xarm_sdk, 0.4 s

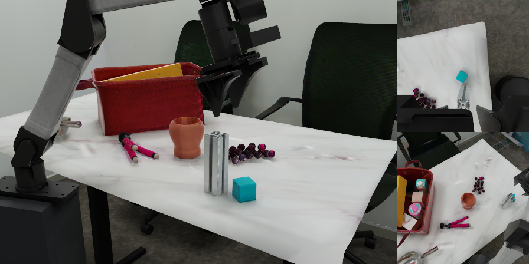R 91 -417 199, -8 -32 -94, -90 43 -7, 58. Camera -736 -593 432, 91 26 -32, 27 -96 -1
arm.set_servo_cartesian([91.2, -416.8, 199.2, -175.6, -19.0, -117.2])
arm.set_gripper_position(671)

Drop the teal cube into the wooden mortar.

arm.set_servo_cartesian([72.9, -446.4, 156.5, -177.1, -15.3, -123.0])
arm.set_gripper_position(678)
